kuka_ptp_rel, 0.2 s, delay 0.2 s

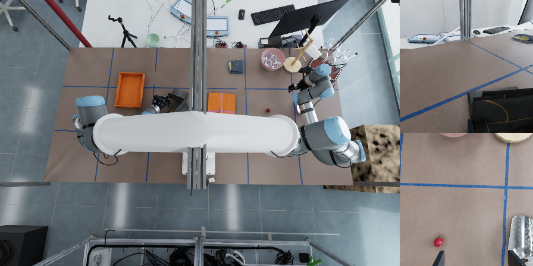R joints 84 -95 106 -90 139 8, 465 -706 227, 2 9 -100, 5 -99 -9, 87. L joints -21 -102 -82 -173 -62 -39, 491 257 48, 74 -43 -51, -51 -86 0, 15. Camera -175 -30 1576, 23 1 -97, 1 -100 -1

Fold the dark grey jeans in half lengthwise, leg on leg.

L: PTP_REL {A1 -0.06, A2 -0.04, A3 -0.04, A4 0.16, A5 -0.13, A6 -0.01}
L: GRIP(0.4)
